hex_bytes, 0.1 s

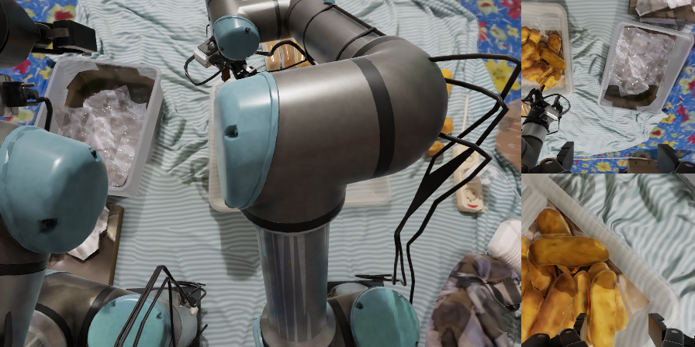R -45 806 532, 5 99 -13, -70 13 70, 67. L -272 418 330, -3 86 50, -100 0 -6, 88. Camera 908, 2 94 34, 100 -2 0

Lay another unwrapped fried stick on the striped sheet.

8337E484382C80A80D763800800800800800800000
